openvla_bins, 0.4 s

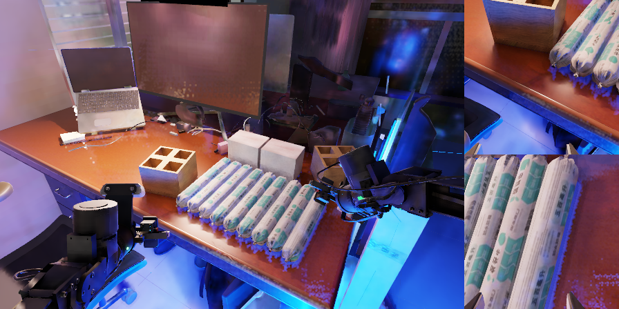R 243 119 659, -9 25 96, 90 44 -3, 52. L -205 148 583, 2 -9 100, 100 0 -2, 52. Camera 588, -1 -85 -53

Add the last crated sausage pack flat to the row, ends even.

167 127 95 155 123 79 151 128 128 128 128 128 128 150
